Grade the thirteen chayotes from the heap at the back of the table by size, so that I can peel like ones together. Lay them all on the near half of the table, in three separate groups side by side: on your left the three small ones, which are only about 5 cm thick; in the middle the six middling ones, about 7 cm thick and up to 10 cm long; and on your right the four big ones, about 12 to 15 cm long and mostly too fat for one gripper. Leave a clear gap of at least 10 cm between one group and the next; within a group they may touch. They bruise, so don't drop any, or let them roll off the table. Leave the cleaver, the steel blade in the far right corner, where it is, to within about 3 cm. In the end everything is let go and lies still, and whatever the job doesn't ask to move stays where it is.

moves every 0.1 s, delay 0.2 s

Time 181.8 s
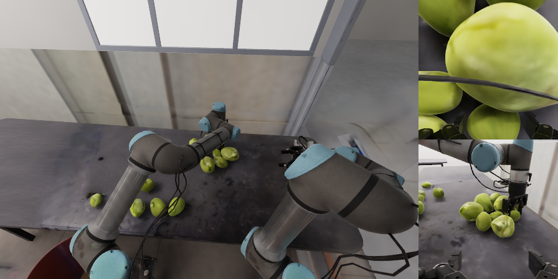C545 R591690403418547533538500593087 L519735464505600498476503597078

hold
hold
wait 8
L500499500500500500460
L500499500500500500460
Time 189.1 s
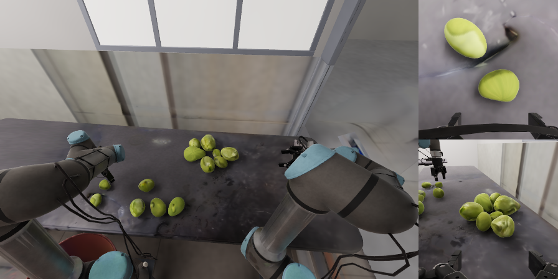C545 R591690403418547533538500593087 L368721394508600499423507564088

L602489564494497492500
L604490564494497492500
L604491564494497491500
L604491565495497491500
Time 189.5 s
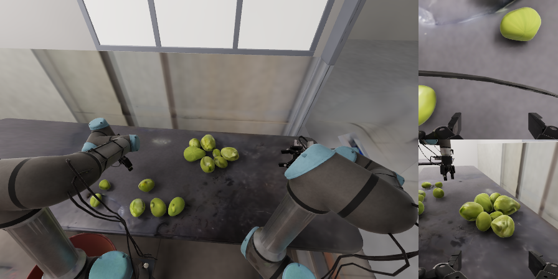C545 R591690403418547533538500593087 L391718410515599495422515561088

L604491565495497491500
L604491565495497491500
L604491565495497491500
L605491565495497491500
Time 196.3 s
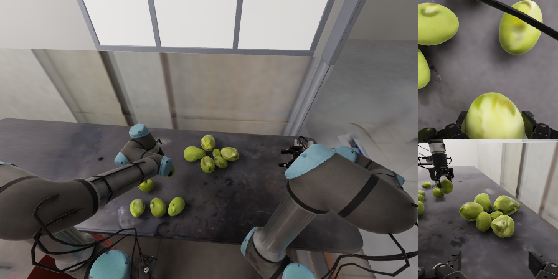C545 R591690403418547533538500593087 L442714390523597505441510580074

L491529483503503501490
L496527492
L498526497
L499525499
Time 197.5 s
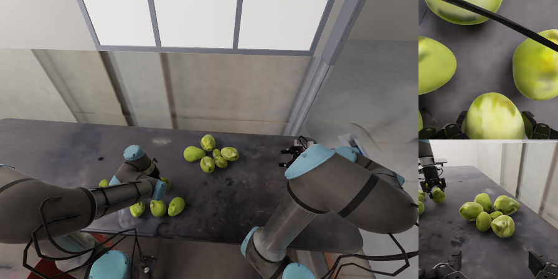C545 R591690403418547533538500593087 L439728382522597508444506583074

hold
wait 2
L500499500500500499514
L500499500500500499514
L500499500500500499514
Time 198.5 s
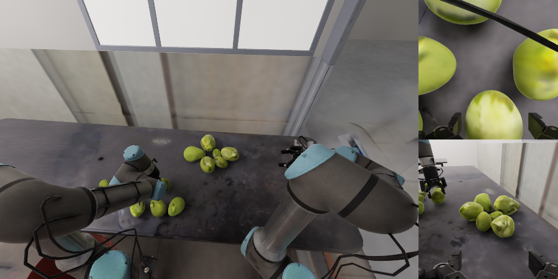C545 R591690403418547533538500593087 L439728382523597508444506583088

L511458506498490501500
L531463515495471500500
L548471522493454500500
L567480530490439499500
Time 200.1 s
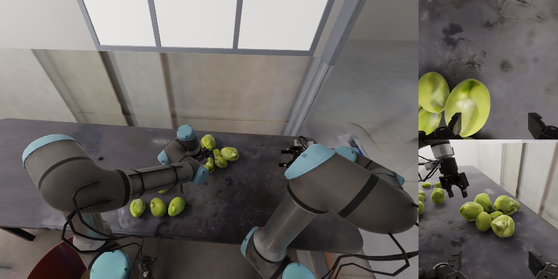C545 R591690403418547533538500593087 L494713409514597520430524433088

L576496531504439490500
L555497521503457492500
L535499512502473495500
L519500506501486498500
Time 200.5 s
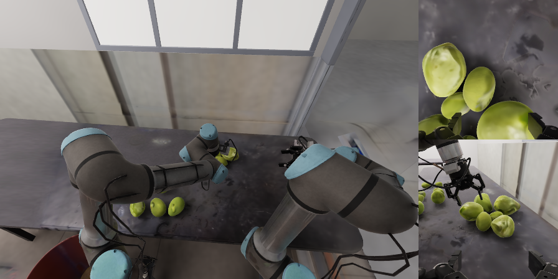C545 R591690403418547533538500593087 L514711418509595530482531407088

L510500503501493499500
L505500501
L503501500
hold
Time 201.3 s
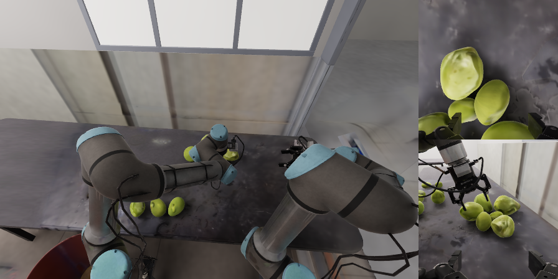C545 R591690403418547533538500593087 L518711419507595532491532406088

hold
L501509503500499502500
L503518505500498504500
L503524508500497505500
L504527509500497504500
L503527509500498503500
L502526509
L502525509
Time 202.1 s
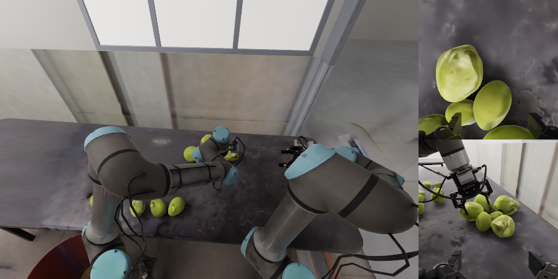C545 R591690403418547533538500593087 L519717421503595532492532406088

L501524509
L500524509
L500524509
L500523509
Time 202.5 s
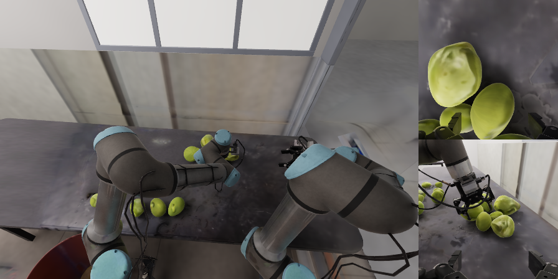C545 R591690403418547533538500593087 L519723423502595532492532406088

L500522508
L500517506
L500511504
L500506503
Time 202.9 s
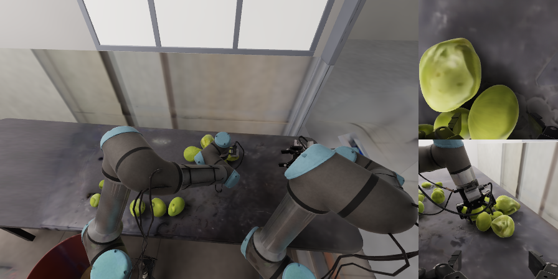C545 R591690403418547533538500593087 L519729425502595532492532406088

L500503502
L500501502
hold
hold
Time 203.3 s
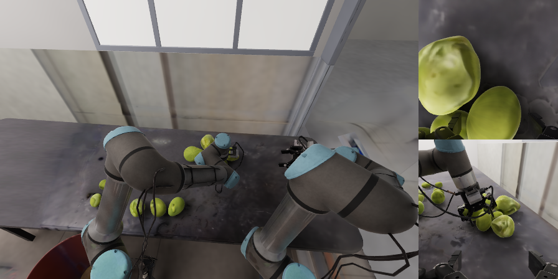C545 R591690403418547533538500593087 L519730425502595532492532406088

hold
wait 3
L500501499500500500460
L500501499500500500460
L500501499500500500460
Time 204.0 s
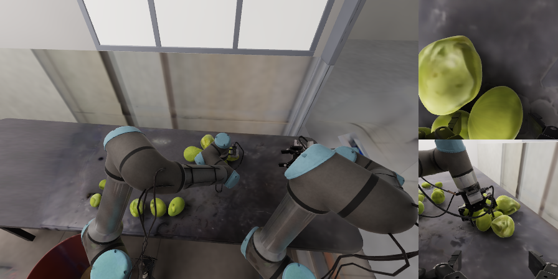C545 R591690403418547533538500593087 L519730426502595532492532406088

hold
L500490499500500500460
L500479499500500500460
L499458499500500500460
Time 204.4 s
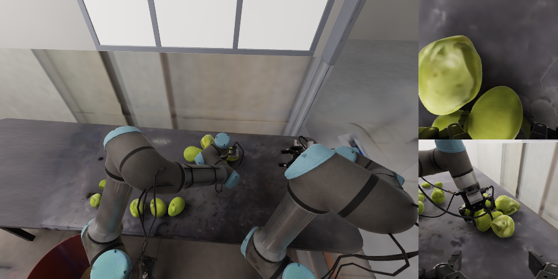C545 R591690403418547533538500593087 L519730426502595532492532406070

L499438499500500500460
L492425494
L485420488
L468430474497508500490
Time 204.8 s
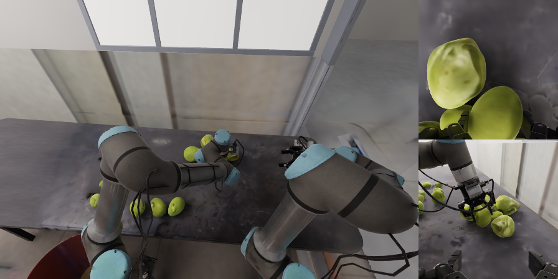C545 R591690403418547533538500593087 L519721425502595532492532405070

L453442463493515501490
L435468449489523502490
L423490439486528503490
L415508433485530504490
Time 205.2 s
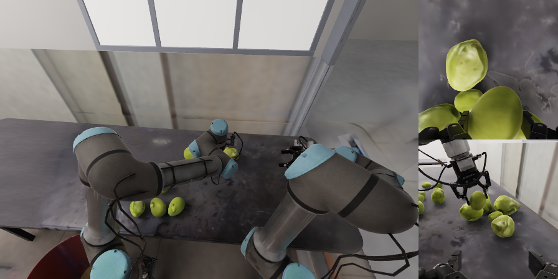C545 R591690403418547533538500593087 L511705419504596528485528405070

L411521429485530505490
L409528427485530506490
L408531427486530506490
L412533431487528507490
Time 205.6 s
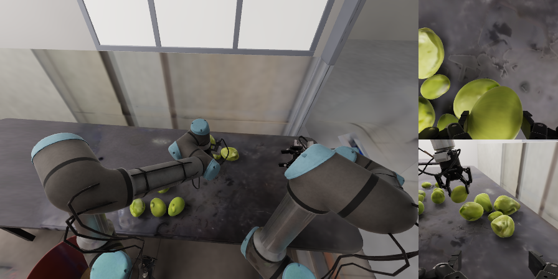C545 R591690403418547533538500593087 L491707402505599514461515409070

L417533435488527507490
L438538451491520505490
L457542465494514504490
L475540479497508502490
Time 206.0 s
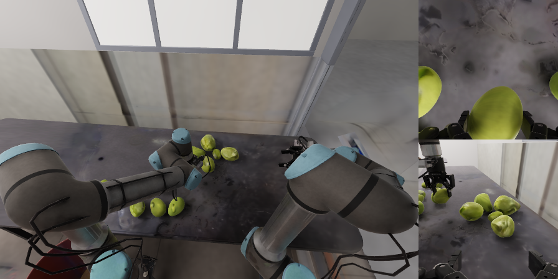C545 R591690403418547533538500593087 L470716386501600503441503420070

L487535489499504501490
L493531495
L497526498
L498518500
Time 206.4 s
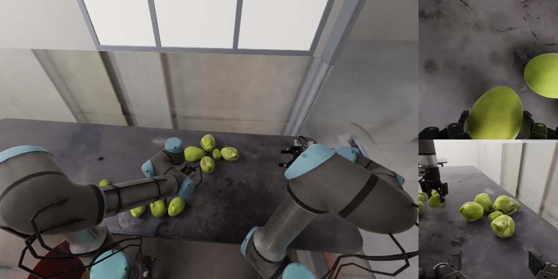C545 R591690403418547533538500593087 L464725381500600500435500424070

L499512500
L499507500
L499503500
hold
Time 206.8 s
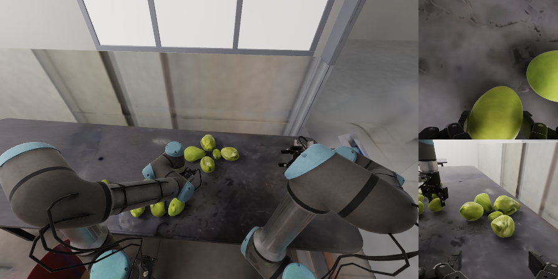C545 R591690403418547533538500593087 L464729381500600500435500424070

hold
hold
hold
L500499501500500500519
L500499500500500500519
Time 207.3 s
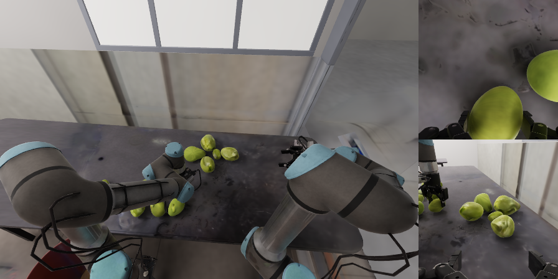C545 R591690403418547533538500593087 L464729381500600500435500424070

L501498500500500500519
L501498500500500500519
L501488500500500500516
L501478501
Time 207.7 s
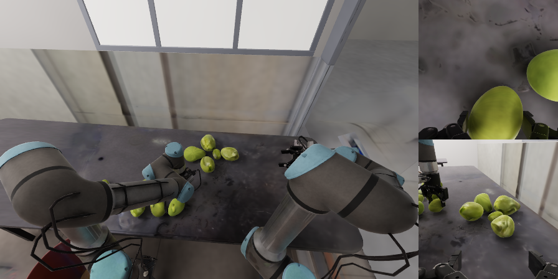C545 R591690403418547533538500593087 L464729380500600500435500424088

L506461507
L512447513
L518451520500516499500
L522459525500531499500
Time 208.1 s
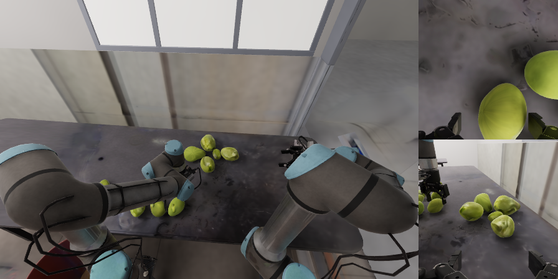C545 R591690403418547533538500593087 L465724381500600500435500424088

L531473535500550499500
L538484544500564499500
L546493553500573499500
L551498559500578499500
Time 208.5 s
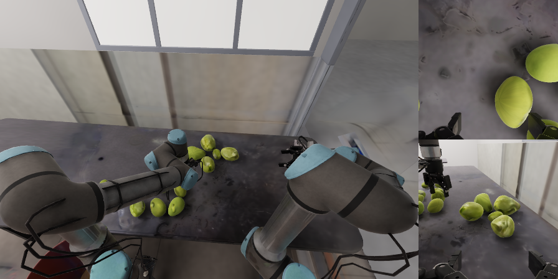C545 R591690403418547533538500593087 L470714388500600500416500445088

L555501563499581499500
L556502565499582499500
L557503566499583499500
L558503567499583499500
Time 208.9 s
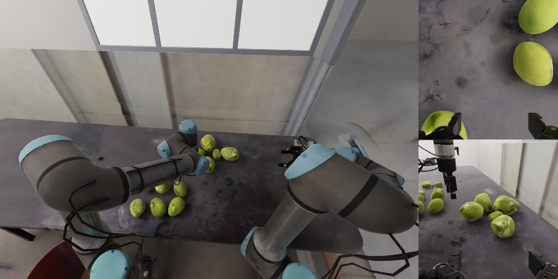C545 R591690403418547533538500593087 L482714403501600499400501508088

L558504567499583499500
L558504567498583499500
L557504566498582500500
L556504565498581500500
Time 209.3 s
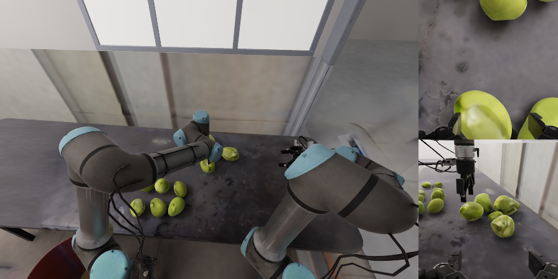C545 R591690403418547533538500593087 L496714419501600498429502570088

L550504558499573500500
L545503552499566500500
L536503540499552500500
L529502531499540500500
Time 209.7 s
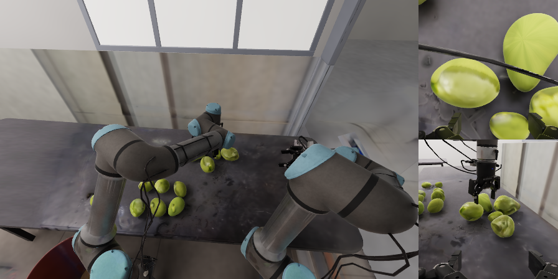C545 R591690403418547533538500593087 L508715435499600497485503599088

L519502520499526500500
L512502512500516500500
L507501506500508500500
L504501502500504500500
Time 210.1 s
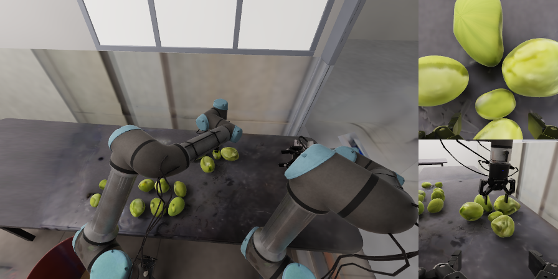C545 R591690403418547533538500593087 L514715442498600496517504599088

L503501500
L502501500
hold
hold
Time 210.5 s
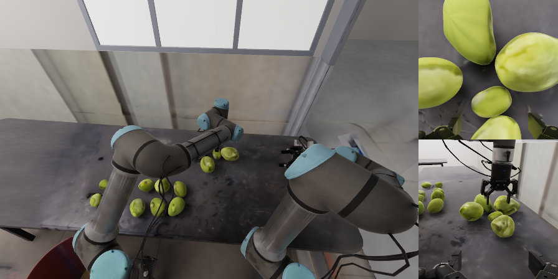C545 R591690403418547533538500593087 L515715443498600497520504598088

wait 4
L499508499
L498517499
L498527499
L497535499
L498535499
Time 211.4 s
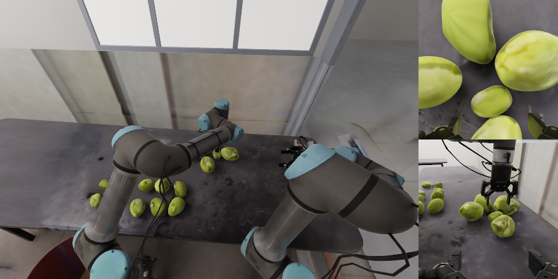C545 R591690403418547533538500593087 L515718443498600497520504598088

L498532499
L498528499
L498526499
L498524499
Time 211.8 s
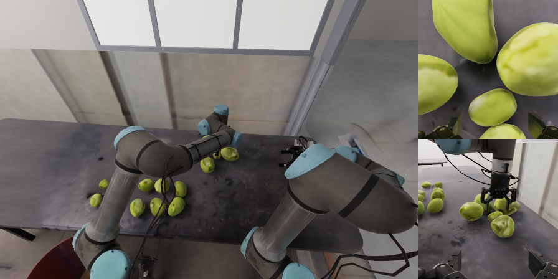C545 R591690403418547533538500593087 L515726442498600497520504598088

L498523499
L498522500
L499521500
L499516500
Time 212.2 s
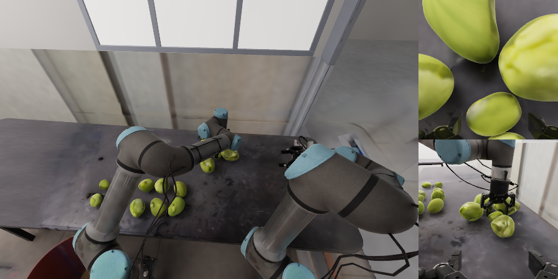C545 R591690403418547533538500593087 L515731442498600497520504598088

L499511500
L499506500
L499504500
L499502500
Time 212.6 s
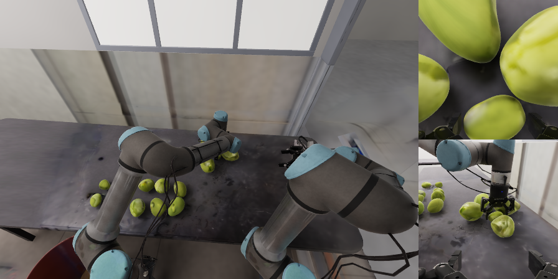C545 R591690403418547533538500593087 L515735442498600497520504598088

hold
hold
hold
hold
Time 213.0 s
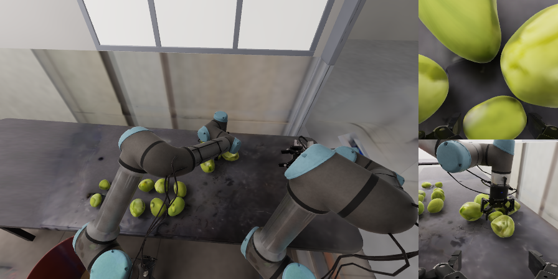C545 R591690403418547533538500593087 L515735442498600497520504598088

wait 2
L500500500500500500460
L500500500500500500460
L500500500500500500460
hold
L500489500500500501460
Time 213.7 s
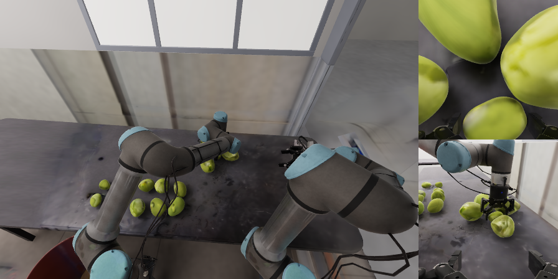C545 R591690403418547533538500593087 L515735442498600497520504598077

L500478500500500501460
L498457499500500500460
L496437499
L484428495
